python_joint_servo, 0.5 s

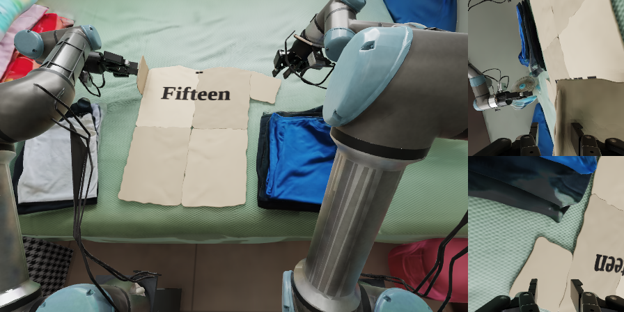R joints 81 -52 84 -120 -63 -21, 720 -145 115, 5 46 -89, -21 87 44, 42. L joints 105 -22 42 -54 -160 73, 748 366 116, -3 -98 -20, 28 18 -94, 42. Camera 60 -10 802, 44 3 -90, 1 -100 -3
right.servo_j([1.413, -0.914, 1.459, -2.090, -1.093, -0.365])
right.gripper.move(0.042)
left.servo_j([1.830, -0.387, 0.736, -0.945, -2.790, 1.280])
left.gripper.move(0.042)

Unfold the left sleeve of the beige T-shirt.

left.servo_j([1.800, -0.551, 0.972, -1.521, -2.597, 0.810])
